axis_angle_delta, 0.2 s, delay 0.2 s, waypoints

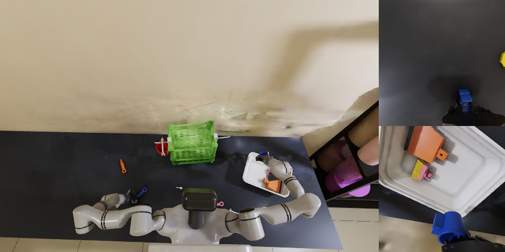R 440 -427 195, 57 3 -82, -17 98 -9, 6. L 191 397 14, 27 -20 -94, 59 81 0, 16. Camera -126 14 1422, 54 2 -84, 3 -100 -1

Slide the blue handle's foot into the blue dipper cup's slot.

right position: 0.0 0.0 0.0; rotation: -0.38 0.88 0.28 0.7; gripper: 0.0
left position: 0.0 -0.1 4.2; rotation: -0.55 0.23 0.80 0.4; gripper: 0.0
